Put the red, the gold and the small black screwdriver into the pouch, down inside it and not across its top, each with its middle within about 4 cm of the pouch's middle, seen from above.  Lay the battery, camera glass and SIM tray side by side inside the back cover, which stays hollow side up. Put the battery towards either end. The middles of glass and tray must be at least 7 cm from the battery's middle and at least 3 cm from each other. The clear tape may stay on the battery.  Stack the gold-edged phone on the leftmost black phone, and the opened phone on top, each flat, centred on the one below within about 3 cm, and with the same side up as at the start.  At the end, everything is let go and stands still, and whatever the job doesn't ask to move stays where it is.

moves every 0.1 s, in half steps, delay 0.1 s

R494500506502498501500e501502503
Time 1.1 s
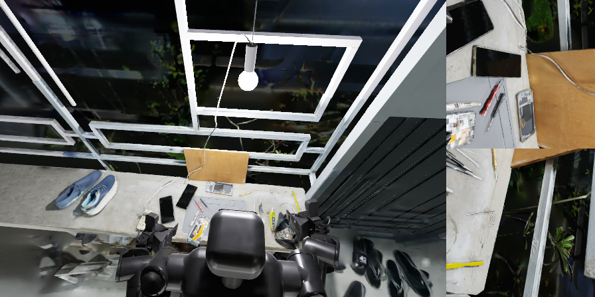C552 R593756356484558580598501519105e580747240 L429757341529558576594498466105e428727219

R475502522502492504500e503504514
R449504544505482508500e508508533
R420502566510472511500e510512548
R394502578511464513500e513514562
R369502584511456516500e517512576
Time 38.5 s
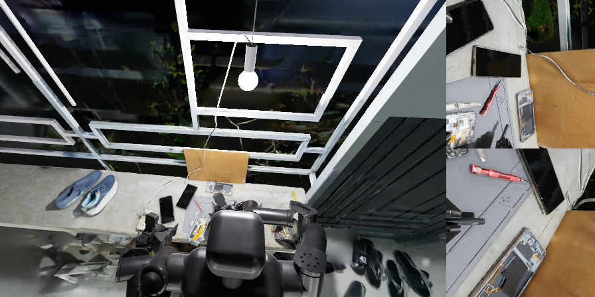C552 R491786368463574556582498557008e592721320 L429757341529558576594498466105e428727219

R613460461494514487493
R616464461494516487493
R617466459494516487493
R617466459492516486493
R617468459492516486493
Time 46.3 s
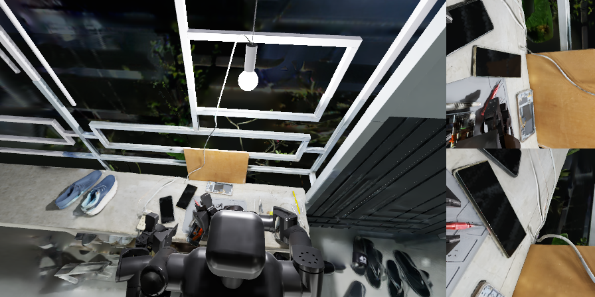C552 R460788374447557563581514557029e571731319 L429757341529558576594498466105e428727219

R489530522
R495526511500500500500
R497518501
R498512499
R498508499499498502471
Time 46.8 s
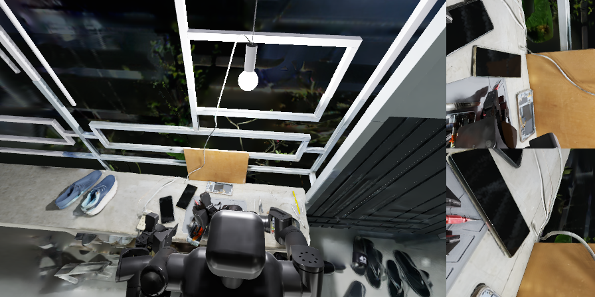C552 R459794378447557563581514557029e566732318 L429757341529558576594498466105e428727219

R499508497499498502471
R502508497498500499482
R502506497499500497492
R502506497499500497492
R502506497498500499492
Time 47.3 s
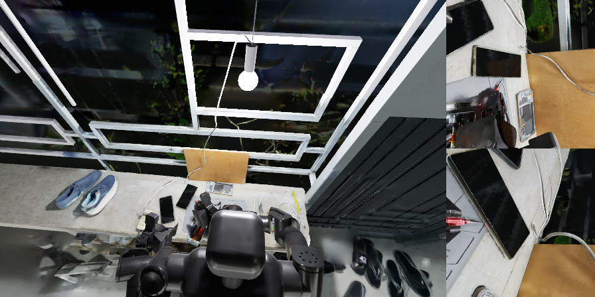C552 R458794378446556562581515557009e567733318 L429757341529558576594498466105e428727219

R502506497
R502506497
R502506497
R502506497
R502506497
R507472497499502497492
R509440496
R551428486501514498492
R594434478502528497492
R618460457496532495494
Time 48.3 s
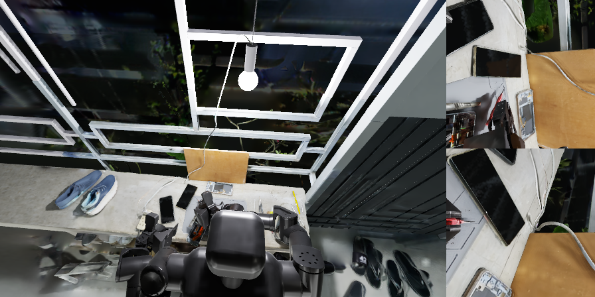C552 R467786376454559566586511550003e573731319 L429757341529558576594498466105e428727219

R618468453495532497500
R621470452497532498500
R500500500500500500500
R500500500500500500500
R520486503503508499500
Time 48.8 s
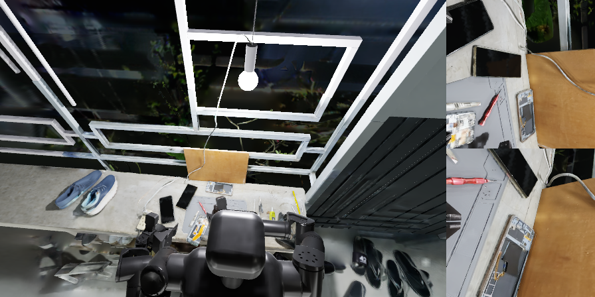C552 R487783368469563571594509533000e589731312 L429757341529558576594498466105e428727219

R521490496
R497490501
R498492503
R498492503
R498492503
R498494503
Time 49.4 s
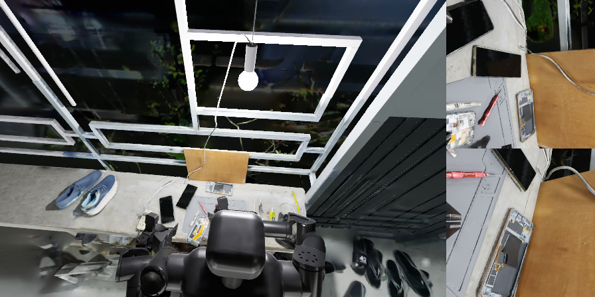C552 R489782367471563572595508531000e589731312 L429757341529558576594498466105e428727219

R500496504
R499496502
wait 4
R477504500498494496514
R452506501495486492510
R420508500495474490522
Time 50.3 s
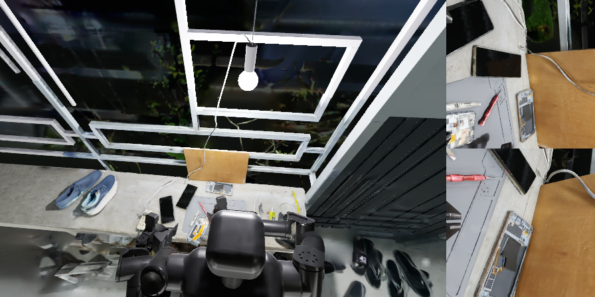C552 R487782368470564571594507533006e587731314 L429757341529558576594498466105e428727219

R406510501494470487515
R419508502496474488518
R437504504498480492511
R468506502499490494507
R488504500
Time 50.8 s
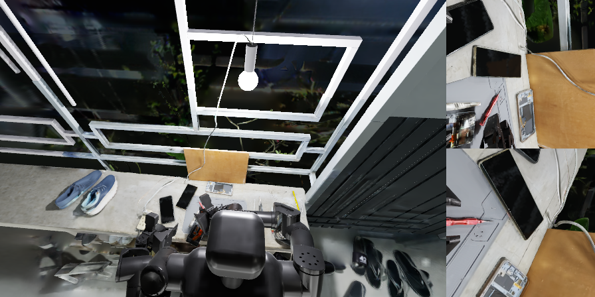C552 R469784368462569561586501552031e574728322 L429757341529558576594498466105e428727219

R499504497
R498502496
R498502496
hold
hold
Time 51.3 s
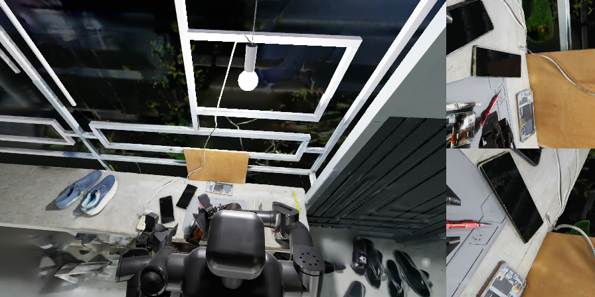C552 R468784368462570561585501552032e572727323 L429757341529558576594498466105e428727219

hold
R495516511
R491530523
R493540531499500497500
R491542530
R494536522
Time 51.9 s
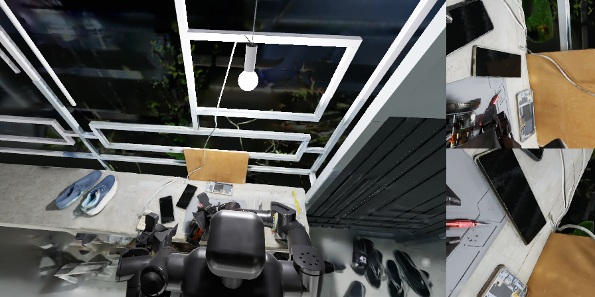C552 R466790372462570560585501553032e569728323 L429757341529558576594498466105e428727219

R497532512
R501522503
R501514498
R498506499500500500468
R501506498500500500468
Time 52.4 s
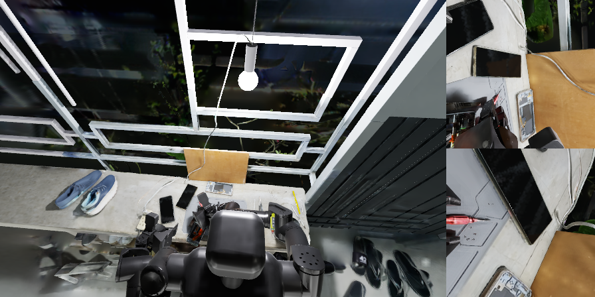C552 R465795374462570560585500553027e566729322 L429757341529558576594498466105e428727219

R502506497498498499479
R500506496498498499492
R502506497498500499492
R502506497498500499492
R502506497
R502506497
R502506497
R502506497
R508474495
R510440495498502496492
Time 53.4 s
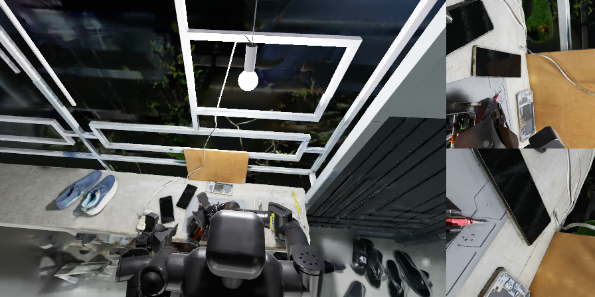C552 R465794374462571560585500553009e567728322 L429757341529558576594498466105e428727219

R552430487500504493492
R591438474499506490492
R625464461495510485492
R622468458494510487492
R625470457494510487492
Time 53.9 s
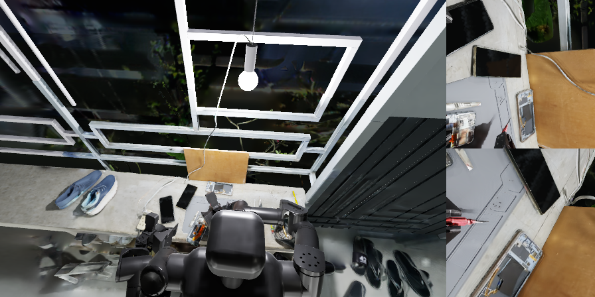C552 R485783367474577558587493548009e583723322 L429757341529558576594498466105e428727219

R625470457494510487492
R625472457494510487492
R626472455494510487492
R628472456495512485492
R627472458495512485492
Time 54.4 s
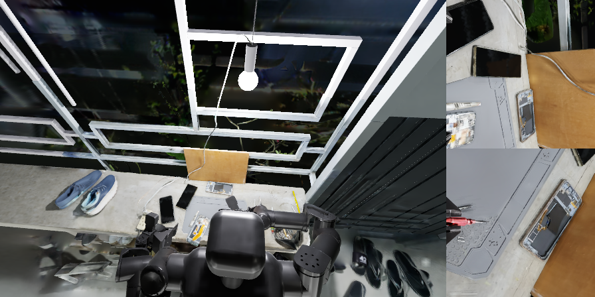C552 R517778355489583555590485540009e606716313 L429757341529558576594498466105e428727219

R625472457494512487492
R629472457494512487492
R629472457492512486492
R629472457492514486492
R627472458494514487492
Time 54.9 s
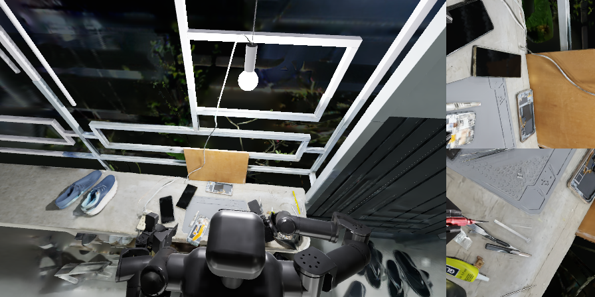C552 R550772343506587548592476532009e625702296 L429757341529558576594498466105e428727219

R628472456492514486492
R628472456492514486492
R627472458494514487492
R605476466496512488492
R581480475496510491492
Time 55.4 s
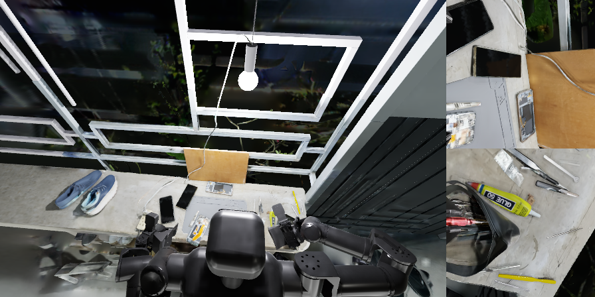C552 R581767331521589540592468524009e636685274 L429757341529558576594498466105e428727219

R540488489499504494492
R514494499
R501496503
R499496502
R499496502
R501496503
R501498503
hold
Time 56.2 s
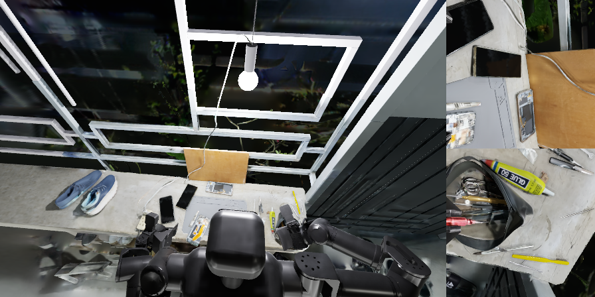C552 R588765329525589538591465522009e637680267 L429757341529558576594498466105e428727219

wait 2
R500524504
R500546507501500503492
R494560510
R491558518
R489556526
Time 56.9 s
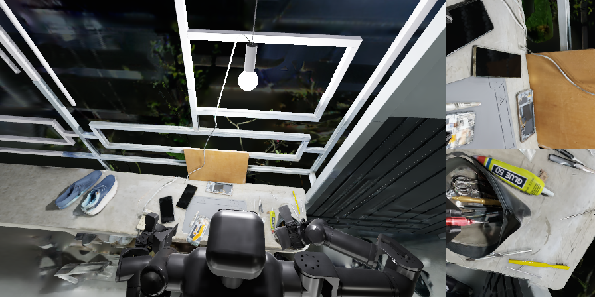C552 R588773332525589539591465521009e636684270 L429757341529558576594498466105e428727219

R490554527
R495552523506498501492
R500554519514494504492
R505550503517492506492
R510542495519492507492
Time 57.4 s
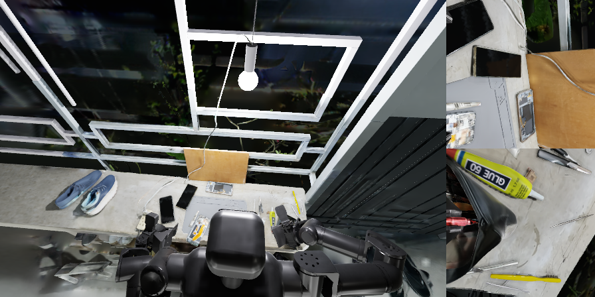C552 R587784340521585548591465521009e635690276 L429757341529558576594498466105e428727219

R510528487510496504514
R508518484498500499509
R500506496498500499507
hold
hold
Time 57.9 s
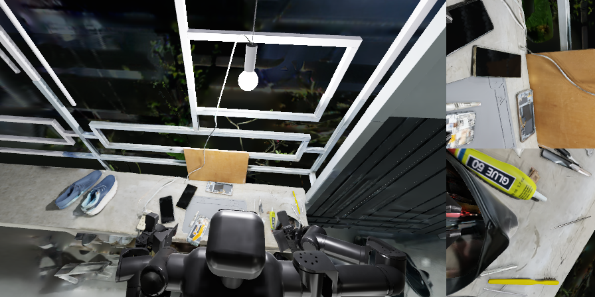C552 R588788339519582554591465521017e635690273 L429757341529558576594498466105e428727219

hold
hold
hold
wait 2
R484480492 L500500500500500500464
R467458485 L500500500500500500464
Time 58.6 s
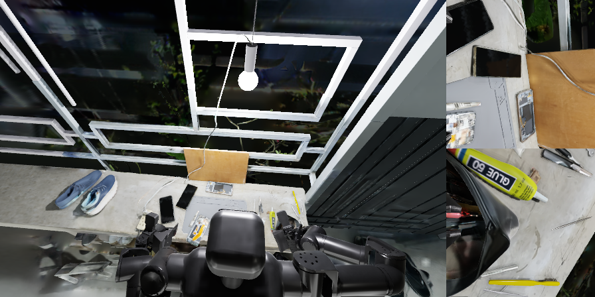C552 R588788339519583553591465521017e635690273 L429757341529558576594498466102e428727219

R453438485 L500500500500500500471e474480493
R450434486 L500500500500500500489e466472491
R450430486 L498504496
R449428488502498504500
R499424521508494517500 Le466472494
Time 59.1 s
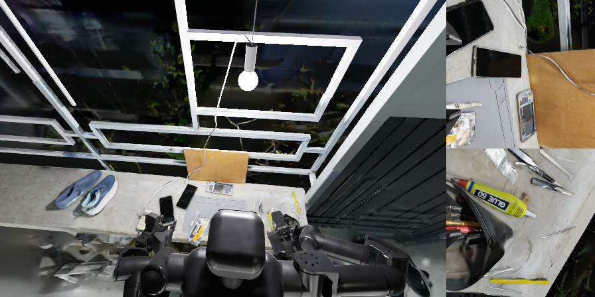C552 R577775333519583552591466521017e636687271 L429757341529558576594498466070e424724218

R550422552514492527500 Le458466493
R600420573520496524500 L497502498
R607424578519496526500
R615428577518498528500 Le467470496
R612430578518500528500 Le460464497
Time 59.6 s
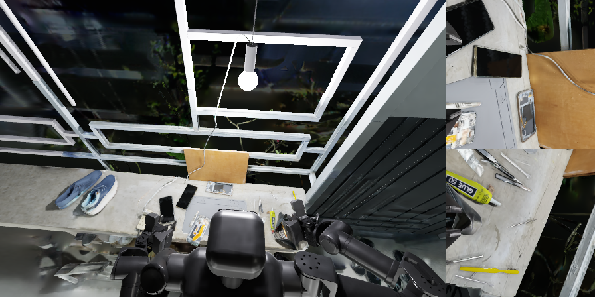C552 R589758346492579561596489527017e635671253 L429757341530558576594498465070e421721217

R594444560515502521500 L498502496
R574456548512502515500
R538476526506500506500
R519490511 Le479480499
R501496503 Le481482500
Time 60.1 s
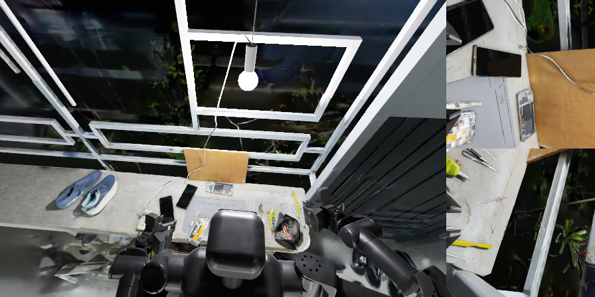C552 R606748357481571567596500527017e633667246 L429757341530558576594497465070e417717216

hold
hold
hold
hold
hold
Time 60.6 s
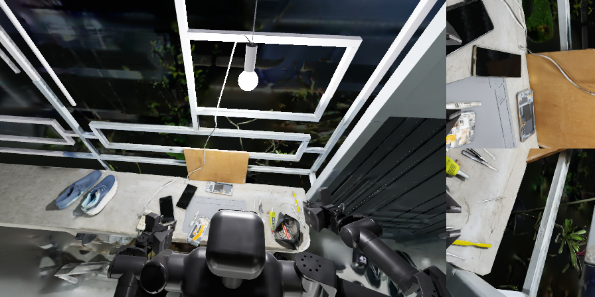C552 R606748357481571568596500527017e633667246 L429757341529558576594497466070e415715216

L497502501e494498501
L491506499499500506500e487490502
L480510497495500511500e475480503
L470512496495502516500e461468506
L461516495493502519500e452458510
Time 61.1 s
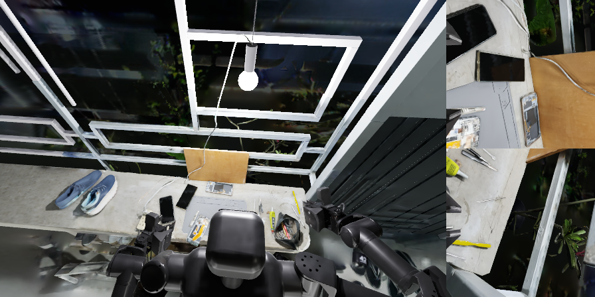C552 R606747357481571568596500527017e633667246 L426758341526560575594502465070e411712217

L455520496493502524500e443448517
L453518500492504528500e436440524
L451518503493506531500e430434534
L456514511495508532500e429430548
L463514517496510530500e427430561
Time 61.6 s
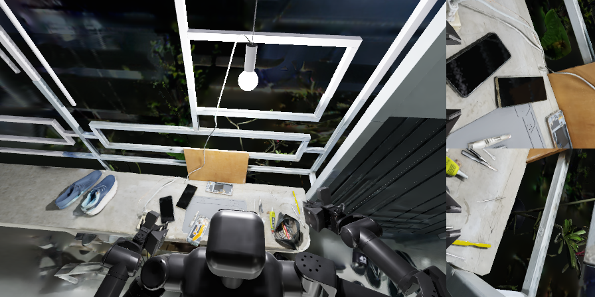C552 R606747357481571568596500527017e633667246 L415762342513569571590523462070e395698224

L474514527498514529500e430430577
L486516534499516528500e432436592
L506520539500518526500e440446606
L527522545503520523500e448460619
L550528545505520515500e459476628
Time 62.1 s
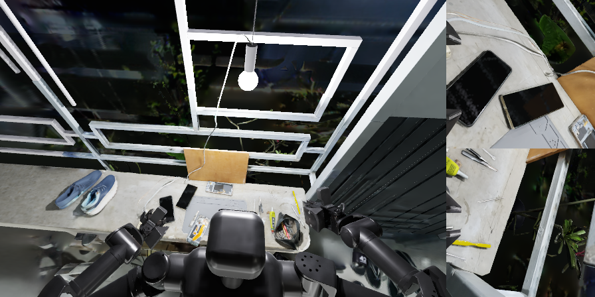C552 R606747357481571568596500527017e633667246 L412766351504570571575544452070e378684247

L572534544508520510500e472492633
L594542539507520504500e485514636
L614546528508518498500e498534633
L631546517508514491500e511552627
L643548501507510485500e526570614
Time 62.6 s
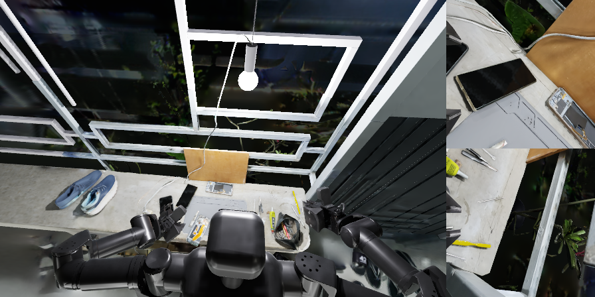C552 R606747357481571568596500527017e633667246 L434774362512564576565553445070e374686280

L650546489504506482500e539586601
L654544475502502478500e549598584
L652536462500498474500e559604564
L647528452498492473500e567608544
L639520445494488471500e573608526
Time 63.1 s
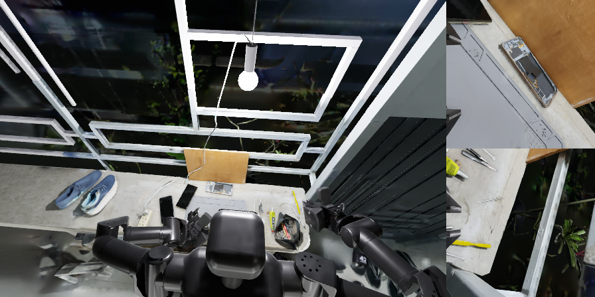C552 R606747357481571568596500527017e633667246 L473784357525557578573542446070e385709303

L629514438492484471500e578604510
L613510438488480474500e580598495
L604504437487478476500e581590482
L591498439485478479500e578580473
L578496442484478481500e574568468
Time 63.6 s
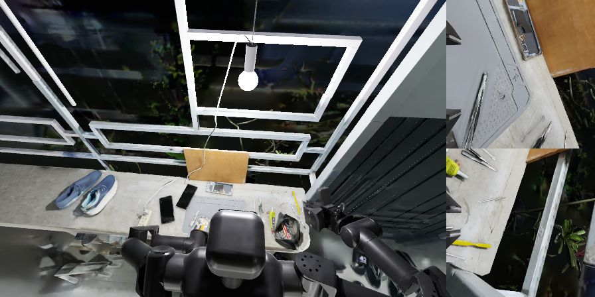C552 R606747357481571568596500527017e633667246 L503785343525557578588519458070e405734304

L565494448483478482500e569556465
L554494454482480487500e561546465
L543494461486482489500e553536467
L533494469489486491500e541526471
L522496476491490495500e530518478
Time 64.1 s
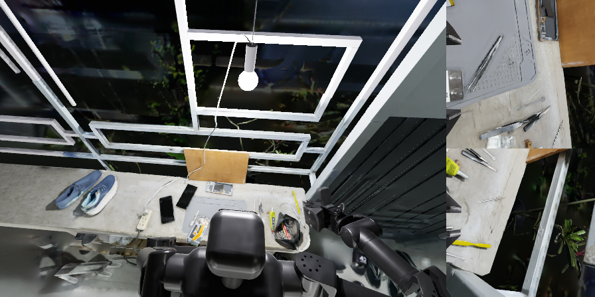C552 R606747357481571568596500527017e633667246 L518784331519565574596503473070e421746296

L512498488495494497500e519510488
L505500496e508504495
hold
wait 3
L503518511
L505534526
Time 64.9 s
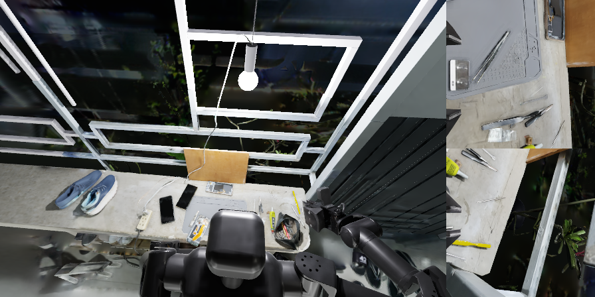C552 R606747357481571568596500527017e633667246 L520784329518567572597500476070e424749294

L504544535499498502494
L506544539499496502494
L506538529500498500494
L501532517
L500520507e502496515
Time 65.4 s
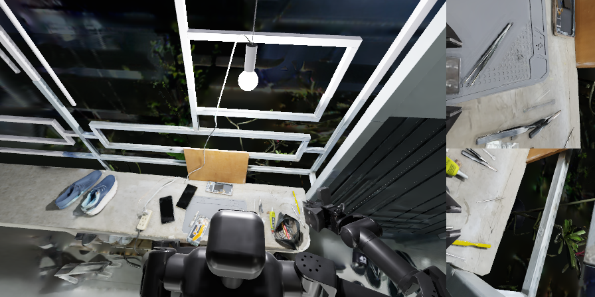C552 R606747357481571568596500527017e633667246 L522794336517567572597500477064e426749295

L501512503e502496515
L502506501502502501468
L498506499501500503468
L499506494499502502477
L499506494499502502487
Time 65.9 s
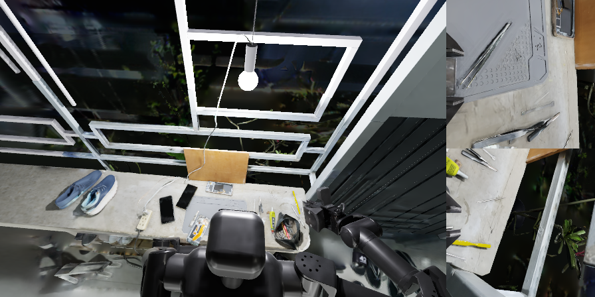C552 R606747357481571568596500527017e633667246 L522795337517566573598500478045e426748297

L499506494499502502487
L499506494499502502487
L499506494
L499506494
L499506494
L499506494
L498474496
L497440501
L491430549501500498490
L481442589
L468468621503496499490
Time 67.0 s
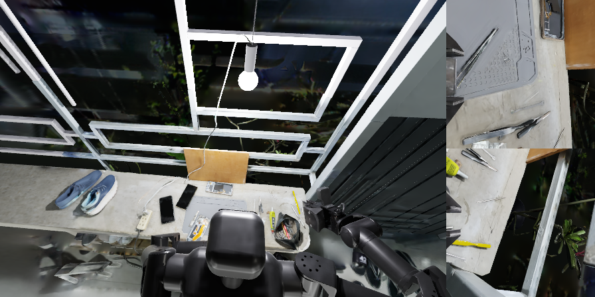C552 R606747357481571568596500527017e633667246 L520786341517568571597500477045e425746301

L467486627
L461498633502496501490
L462500631e489476533
L462498631503494499490e495478532
L459500628502494501490
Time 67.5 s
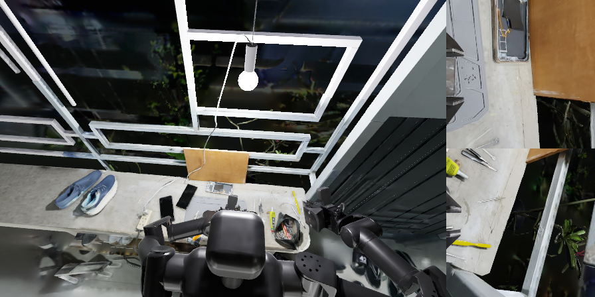C552 R606747357481571568596500527017e633667246 L512784372516568572598500479045e421739312

L467498604
L474498580
L487500541
L495496516
L502498501
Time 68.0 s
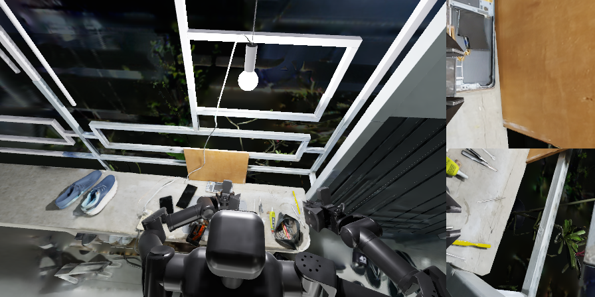C552 R606747357481571568596500527017e633667246 L506784391514568572598501481045e421734318

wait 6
L500500523501498498490
L498498546
L493498569502494501490
L492498577502494501490
L494516560
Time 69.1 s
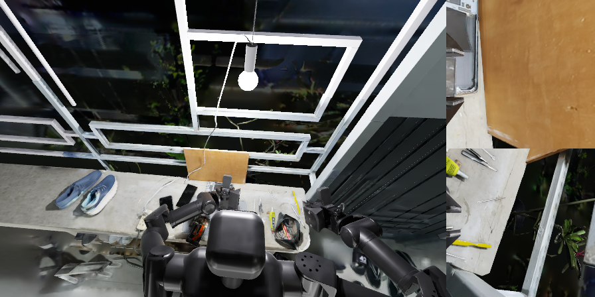C552 R606747357481571568596500527017e633667246 L506784401513567573598500482045e424733321

L491534541
L494542517
L497538505
L499524497500498500514
L499514497500498500513
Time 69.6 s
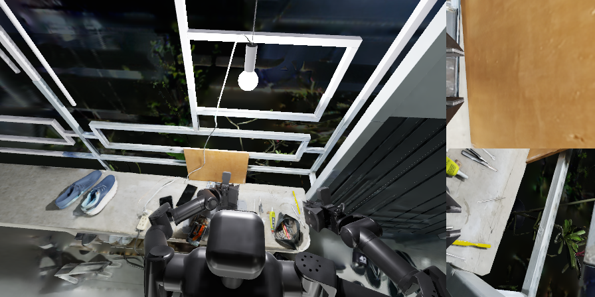C552 R606747357481571568596500527017e633667246 L505791408512566574599500483046e428733323

L500504500500500500511
hold
hold
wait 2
L498476496
L496452495
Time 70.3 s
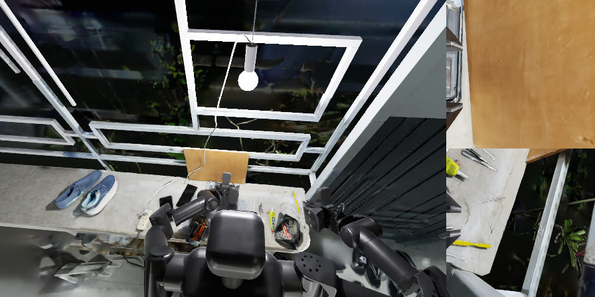C552 R606747357481571568596500527017e633667246 L505791408512567573599500484057e427733323

L491446461497518501506
L482460426493536503506
L473482394491546504512
L476492382491550504510
L473500376489552507514
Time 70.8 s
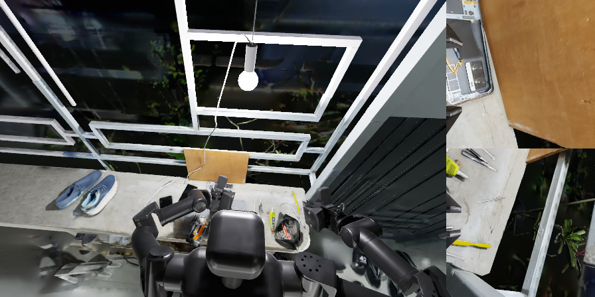C552 R606747357481571568596500527017e633667246 L500784391528571564591501459066e411726320

L473500376490552508510
L471498379493552507513
L470502376492552509509
L470504376494552510513
L471504379495552511510
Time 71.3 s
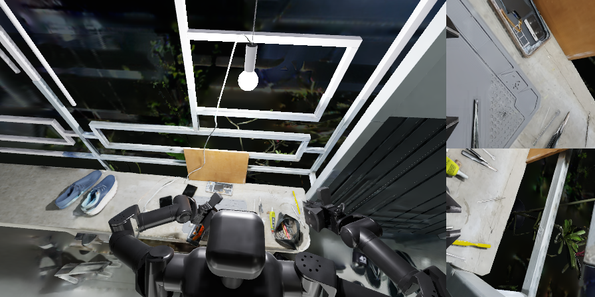C552 R606747357481571568596500527017e633667246 L492785360547579540563502422085e393714312

L469510378495552511514
L470512381496550510509
L476516405498538508509
L485518430499528506505
L493512465498514503500
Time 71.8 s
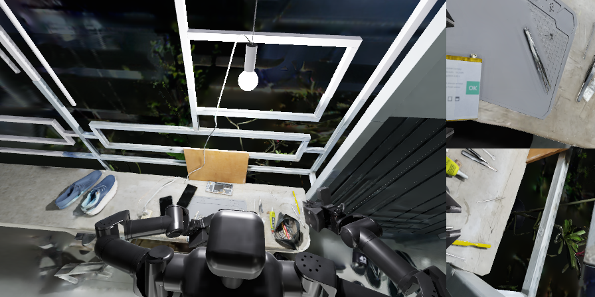C552 R606747357481571568596500527017e633667246 L485788333552584517526503404101e385707305

L498504487
hold
hold
L518518504
L536538510
